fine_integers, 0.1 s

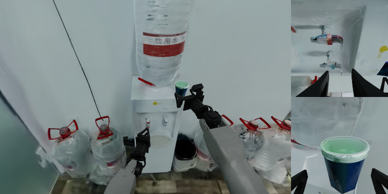R 765 -138 895, 94 34 1, 34 -94 0, 89. L 666 55 704, 96 -29 -1, 1 -1 100, 33. Base. Camera 155 60 1336, 80 0 -61, 0 -100 -1
76470,-13835,89458,-20230,-3585,-20433,8940,66599,5488,70374,13439,9916,9876,3308,0,0,0

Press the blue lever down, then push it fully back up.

73480,-14903,89852,-20213,-3593,-20445,8957,66599,5494,70352,13442,9920,9874,3409,-4,-1,6
